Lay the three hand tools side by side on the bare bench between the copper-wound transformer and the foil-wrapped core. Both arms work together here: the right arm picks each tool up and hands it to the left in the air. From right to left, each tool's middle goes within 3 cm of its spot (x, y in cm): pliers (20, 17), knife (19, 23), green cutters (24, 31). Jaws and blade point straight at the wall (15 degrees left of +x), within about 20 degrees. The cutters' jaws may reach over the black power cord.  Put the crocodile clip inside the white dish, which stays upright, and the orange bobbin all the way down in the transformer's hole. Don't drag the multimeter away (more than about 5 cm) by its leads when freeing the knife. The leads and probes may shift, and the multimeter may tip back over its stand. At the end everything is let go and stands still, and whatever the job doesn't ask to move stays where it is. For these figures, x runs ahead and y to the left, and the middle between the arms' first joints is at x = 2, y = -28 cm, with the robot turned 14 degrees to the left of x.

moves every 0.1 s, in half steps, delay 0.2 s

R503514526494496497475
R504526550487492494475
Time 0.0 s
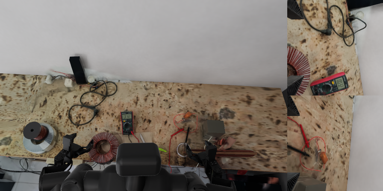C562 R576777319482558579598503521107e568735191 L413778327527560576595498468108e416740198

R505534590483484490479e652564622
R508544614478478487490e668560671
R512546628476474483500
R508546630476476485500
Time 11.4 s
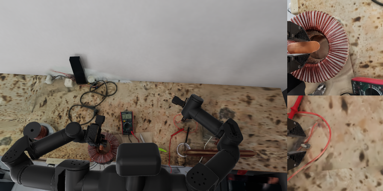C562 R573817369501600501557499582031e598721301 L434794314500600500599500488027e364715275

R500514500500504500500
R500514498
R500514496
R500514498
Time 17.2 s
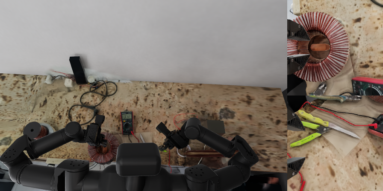C562 R525804320476597508569511572058e606728285 L435790314500600499599500489031e364713276

R408528507485534474500 L499486504
R418524508487532475500 L498494502
R440516505492524481500e427498559 Le498488502
R458512501492516487500e450480549 Le498486502
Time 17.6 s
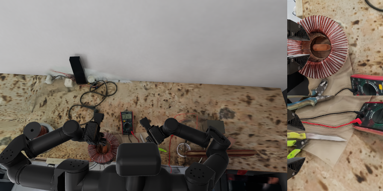C562 R506809322496600501588503548058e586738301 L435786314500600500599500489031e363711276

R485504508499506492500
R495500507
hold
hold
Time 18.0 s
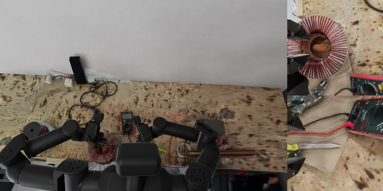C562 R502810323501600500590500544058e579738306 L434786315500600500599500489031e363710276

hold
hold
R500514502500500500476
R498530502500500500476
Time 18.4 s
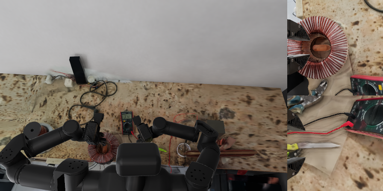C562 R502811323501600500590499544056e579738306 L434786315500600500599500489031e363710276

R498540498498500500481
R498542496498500502493e497484512
R500540498e498476518
R507532507
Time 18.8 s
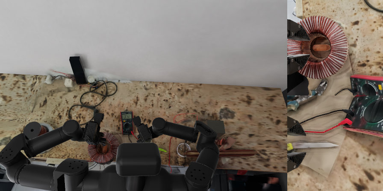C562 R501817323499600499590501544035e578738306 L434786315500600500599500489031e363709276

R504518503500498498465
R500506498500498500466
R498500498500500500475e499486510
R498500500500500500485e499486510
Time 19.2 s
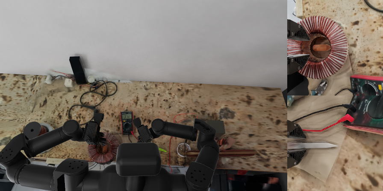C562 R502821324500600500590500544016e578736308 L434786315500600500599500489031e363709276

R500500500500500500485
R500500498500500500485
hold
hold
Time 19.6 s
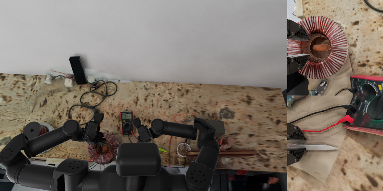C562 R501821324500600500590500544016e577735309 L434786315500600500599500489031e363709276

hold
R500476500 L514492512506504497500
R500452500 L529484523511508495500
R498428514500510504490 L555472540519514490500
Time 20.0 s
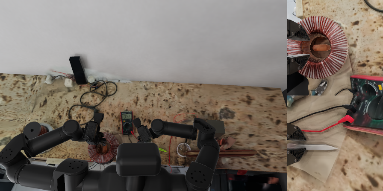C562 R502820323501600499590500544016e578733310 L435785315500600501599500489031e364710277

R499418524499522508490e530448512 L573466550525516487500
R501412540497538512490e539442509 L583460556529518486500
R504412552498546514490 L586458558529520486500
R504418566500550514490 L586462560529522488513
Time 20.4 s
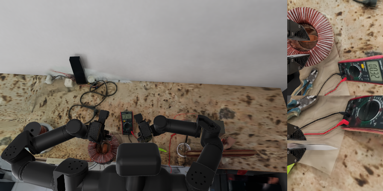C562 R501803327494600497596507525016e584726310 L450778326510598519597495476031e368715285

R503422574501552512490 L586466562529520490514e538522560
R504436596505552509490e513462506 L586472564530520496511e547520571
R503448610509552507490e500464514 L588478564530522500500
R507460626510550503490 L590488561531522504500
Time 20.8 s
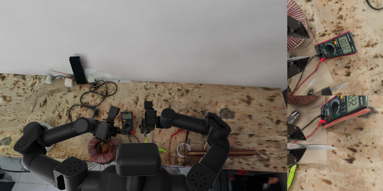C562 R502789344485599502598515489016e587720311 L467772339519591537592497461044e377722297

R503466625510548503490 L588494560531520508500
R503470621510546503490 L583500554528520513500e578502575
R504470616510544503490 L579502551526518513500e573486570
R503476588506534501490 L555500542520512512500
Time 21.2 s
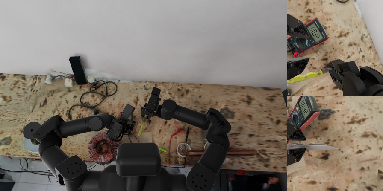C562 R503784365486598513590518461016e585717314 L483771349520583552586510450045e388725308

R500482563504524501490 L539502525513510506500
R498490531502510502490 L518502516506504503500
R499496512 L506502503e505486509
Le499484506
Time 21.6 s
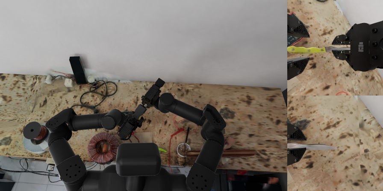C562 R504780378488598518582520446016e580716317 L491771356520578559582520446045e397724316

hold
hold
hold
hold
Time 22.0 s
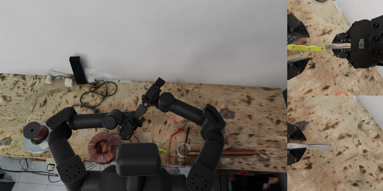C562 R504780379487598518582521446016e580716317 L491771356519578559582520446045e398723317

L503516510498500502500
L504532520
L507542527498500502500
L507546527496500502500e511492511
Re502480504 L507540525e511488511
Re503478506 L503530526
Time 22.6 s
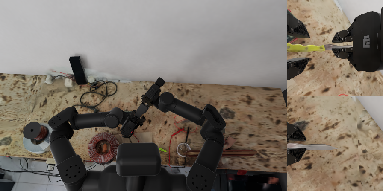C562 R504780379487597518582521446016e580715317 L493778360519580557581520445045e399723318

R506498501 L502516514500500502460
L500506504500500502460
L500502500500500500465
L500502502500500500482
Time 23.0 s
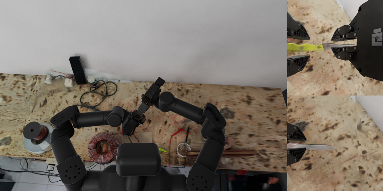C562 R503780379487597519582521447016e580713317 L494782363518580557581521445019e401722319

L500500502500500500482
L498500502502500500482
R500500500500500500521
R500500500500500500521
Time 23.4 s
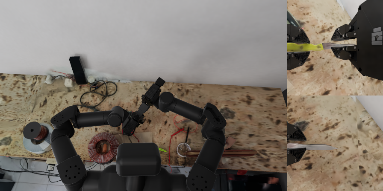C562 R504780379487597519582521446016e580713317 L494782363518580557581521445019e400722319

R503480496500500500518 L483492480
R505458493500500500507 L469486459e464484484
R508446481502492500500 L434486454498498500490e435476466
R508446469502482500500 L404488459498496502490
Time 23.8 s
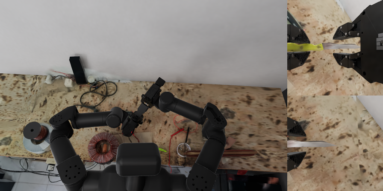C562 R504776377488598518582520447035e582711317 L489780358518580557581521446019e394720315

R509484455502468498500 L380494474499492504490
R508520449502458498500 L375498481499492504490
R509544440500454498500 L370500490499490504490
R511548440498454498500 L370500490499490504490
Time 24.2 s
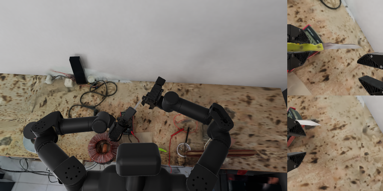C562 R505773369485598516592520465035e587709315 L468779354514581557583522449019e380715304

R511548438498454496519 L370500490500490504490
R511546440500454496519 L370502490499490504490
R509546438500454498514 L373508483498488502490
R509546438498454498505 L375510481498486502490
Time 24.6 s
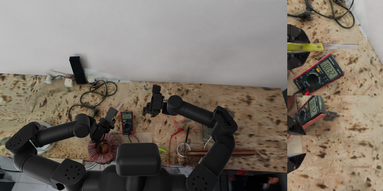C562 R507782357482598510598518498049e591711312 L442780352508582557586523454019e366707283

R509548438498454496500 L381522468496486499490
R509548440498454496500 L385530464496484497490
R509546438500454496500 L393542451495482495490
R508546437500454496500 L403550445495480493490e502440421
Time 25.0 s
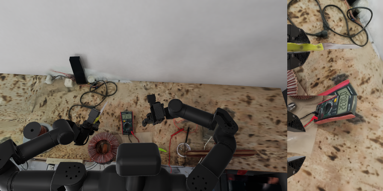C562 R509792343482598503593516534053e592712310 L415784347503582557591521465019e360696261

R506546433499452492500 L413560434493480489490e507442441
R506546433501454490500 L417566430491480489490
R503544429503454488500 L424572425491478489490
R507544427502454486500 L429570428492478487490
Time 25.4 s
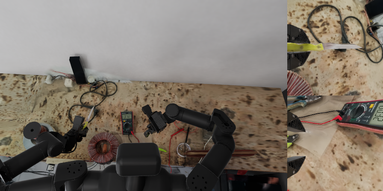C562 R511800333487599499580511560053e590715311 L400793338502584555596514475019e361688248

R504540433502458486500e474532505 L432570426492478487490
R505536441503464488500e476532503 L429570428492478487490
R501526456501474492500 L446556440495484489490
R500518470501482494500 L456542453495488495490e499496506
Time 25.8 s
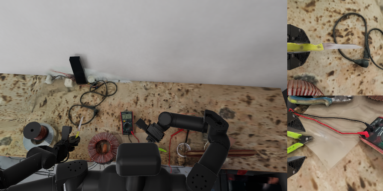C562 R513808319498600500558502581053e585719313 L385807324503585552600502491019e362685244

R498508486502492498500 L481522474498494496490e499496510
R499504492 L494510487
hold
hold
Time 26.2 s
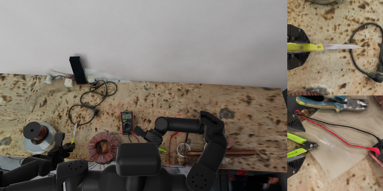C562 R513810316500600500554500584053e584721313 L381811319502586551600500495019e362684244

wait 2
R500516500 L502512500
R500530498 L502524500
R501540496 L502534498
R501544494 L500534498
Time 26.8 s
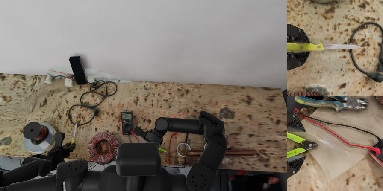C562 R513814317499600501554500584053e583723312 L381814320503586551600500495019e361686245

R501542494 L500532498
R501536494 L502530498
R500520496498500498460 L501518496500500502514
R500508496498500498460 L500506496500500500513
